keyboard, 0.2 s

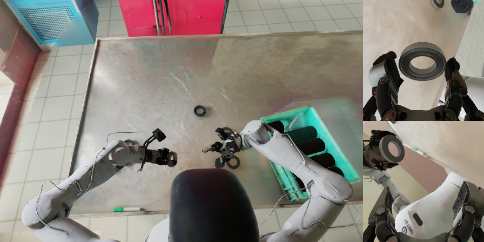R 121 945 308, -81 52 -26, 58 71 -40, 101. L -56 956 312, 82 57 8, 47 -59 -65, 74. Camera 1096, -1 88 47, 100 1 0

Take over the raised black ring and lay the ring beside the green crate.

R> a17 r24 w4 k5 e4 j8 L> d21 r24 w3 i1 l10 x14
